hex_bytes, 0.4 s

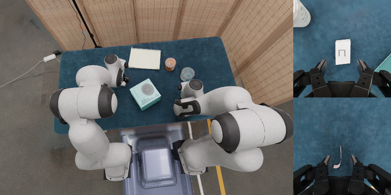R 243 1073 335, 0 100 1, 99 0 11, 38. L -195 1071 513, 2 100 8, 95 0 -31, 60. Camera 1146, -1 94 33, 100 1 0

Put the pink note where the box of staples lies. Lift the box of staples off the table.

7EC7FB9AD7FD7FF815ACF7CD80C9CF8008008174AD
